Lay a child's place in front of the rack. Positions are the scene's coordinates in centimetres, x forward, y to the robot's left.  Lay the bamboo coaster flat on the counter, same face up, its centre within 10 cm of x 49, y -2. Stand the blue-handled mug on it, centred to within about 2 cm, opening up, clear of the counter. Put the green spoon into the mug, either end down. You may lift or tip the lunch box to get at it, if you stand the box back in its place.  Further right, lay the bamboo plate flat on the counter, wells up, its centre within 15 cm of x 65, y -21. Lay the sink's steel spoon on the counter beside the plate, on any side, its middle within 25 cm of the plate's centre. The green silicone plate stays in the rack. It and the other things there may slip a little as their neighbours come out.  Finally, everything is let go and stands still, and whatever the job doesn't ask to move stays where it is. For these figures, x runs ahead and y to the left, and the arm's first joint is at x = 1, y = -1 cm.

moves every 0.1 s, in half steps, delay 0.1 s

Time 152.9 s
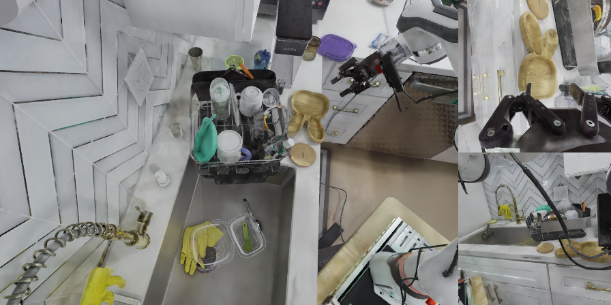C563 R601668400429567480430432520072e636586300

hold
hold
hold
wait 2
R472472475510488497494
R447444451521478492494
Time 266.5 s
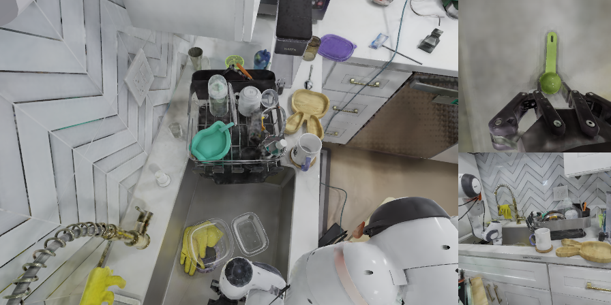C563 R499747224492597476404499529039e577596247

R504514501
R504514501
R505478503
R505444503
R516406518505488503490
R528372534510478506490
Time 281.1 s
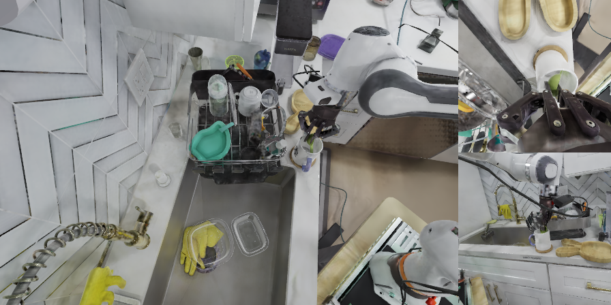C563 R566664342487597478588501453013e672583289

R500462500
R500468500
R500472500
R498474499
R496482499
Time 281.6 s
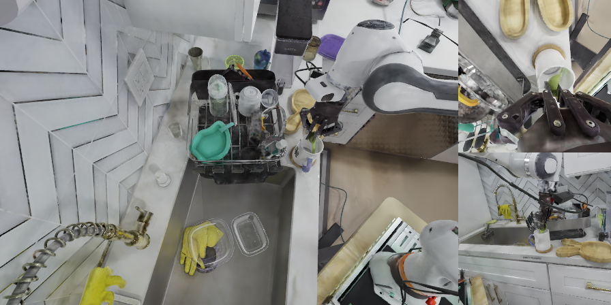C563 R566660342488597478588500452013e672583288

R496492499
R496500499
R496502499
R496504499
R498504501
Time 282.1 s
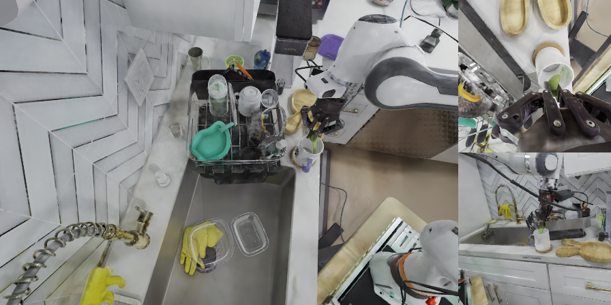C563 R566658342488596477588500452013e671583288

R501504502
R501504504
R501504504
hold
hold
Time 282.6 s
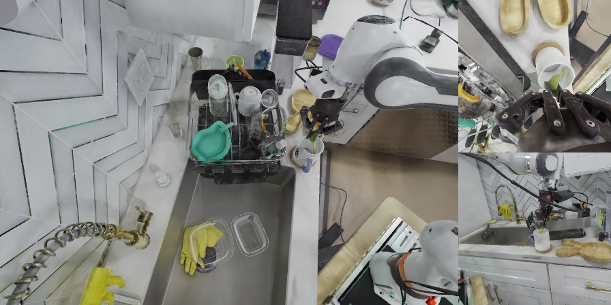C563 R566659342488596476588499452012e672583288

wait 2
R500508500505500511490
R501516498510502522490
R503524495511502524490
R507528490510500520490
R507528488509500516490
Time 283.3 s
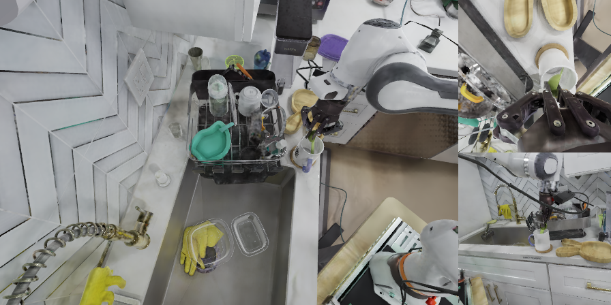C563 R566661343482596479588505452012e674584287

R503528487508500514490
R499520488508500512490
R499512490507498509490
R498504492506498507490
R498502494506500507490
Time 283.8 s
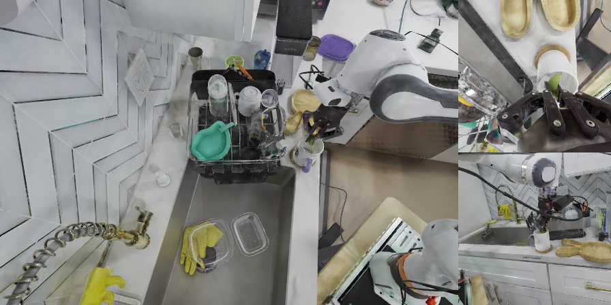C563 R566664342478595480587510452012e678585286

R498500494508500506514
R498502494506500507514
R500502494505500505514
R501502496503502503507
hold
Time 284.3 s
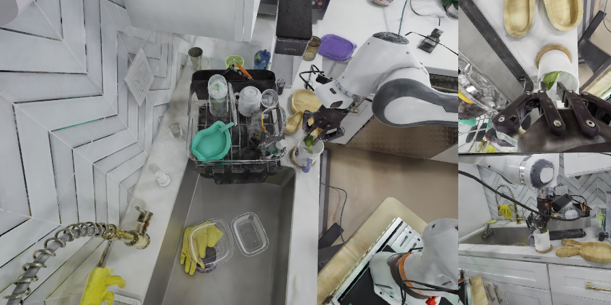C563 R566665342476596482588513454026e680586286

hold
hold
hold
hold
hold
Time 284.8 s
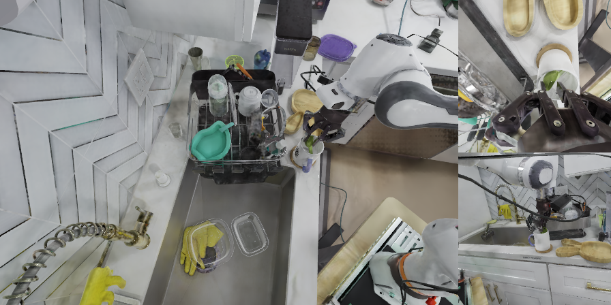C563 R566665341475595483587514453026e682587285

hold
R503488503
R505478505
R510466507
R513458511
R520448511
R522442511
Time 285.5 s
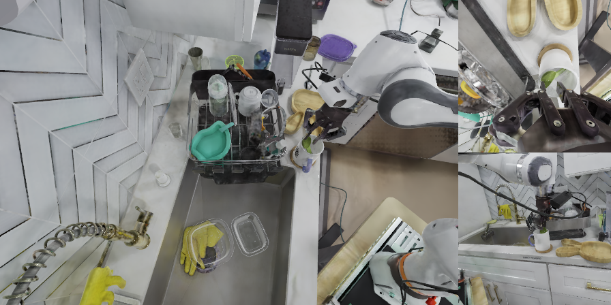C563 R566661342474595485587515452026e682586284

R530430510495498497500
R536422509493498498500
R554416506492498500500
R569416501492496500500
R582416498492494502500
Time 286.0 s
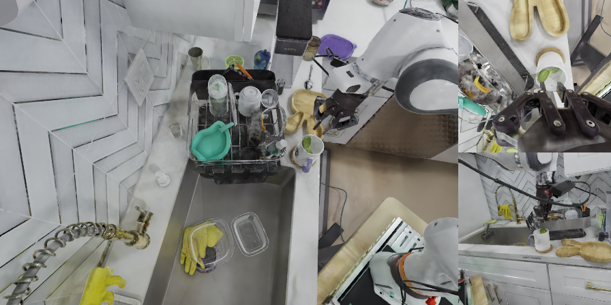C563 R572650345476596486586514451026e684586281

R590418495492494502500
R564440492492494502500
R537460490492494502500
R513480486492492502500
R502488485492492500500
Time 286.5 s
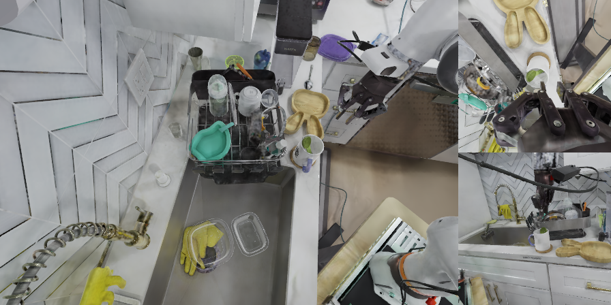C563 R584640346475596486585515450026e690587276

R500490485494492500500
R500490485494492500500
R499490490494492500500
R499492496496496499500
R499494502
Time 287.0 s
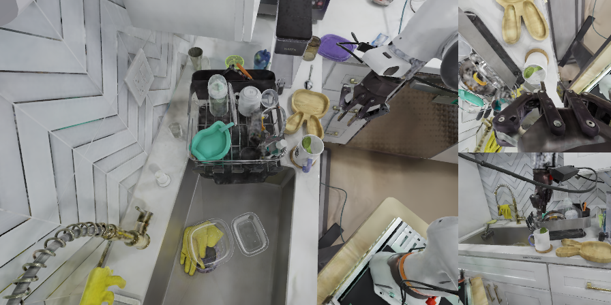C563 R584639344475595483587514452026e690588276

R499500504
R501502504
R501506504
R501506504
R501504504
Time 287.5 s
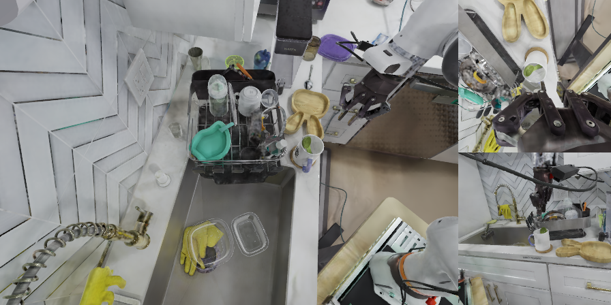C563 R584638344475595482587513452026e690587277

hold
hold
hold
hold
hold
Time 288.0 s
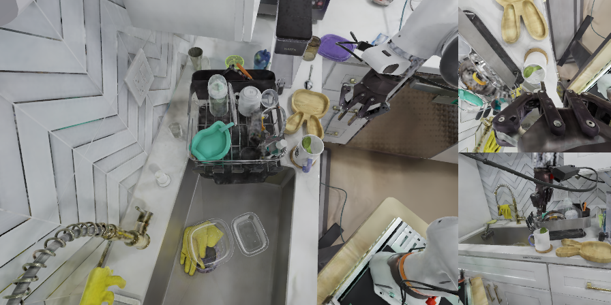C563 R585639345476595482587513452026e689587277

hold
hold
hold
hold
hold
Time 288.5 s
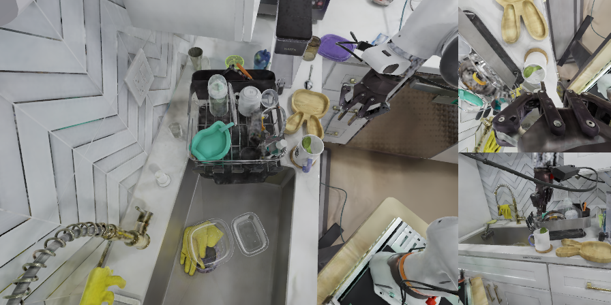C563 R585639345476595482587513452026e689587277

hold
hold
hold
hold
hold
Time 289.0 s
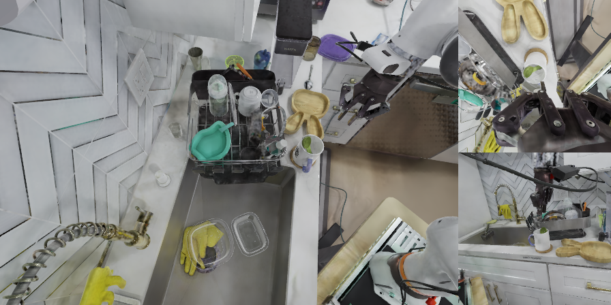C563 R585639345476595482587513452026e689587277

done
